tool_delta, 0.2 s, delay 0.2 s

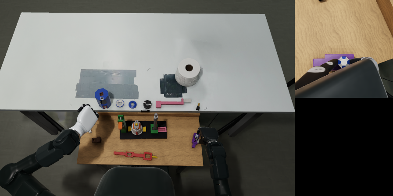R 270 1176 344, -46 87 18, 35 -1 94, 19, tips -18 94 192, -10 130 185, -19 101 133, -40 110 125, -61 122 120. L -283 968 375, -22 94 27, 78 0 63, 26, tips 61 96 162, 53 155 157, 50 112 118, 72 114 107, 94 120 97. Camera 1145, 0 90 44, 100 0 0

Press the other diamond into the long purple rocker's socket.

R496499506500500500481t500500500 L500500500500500500503t500500500i500499500m500500500r500500500
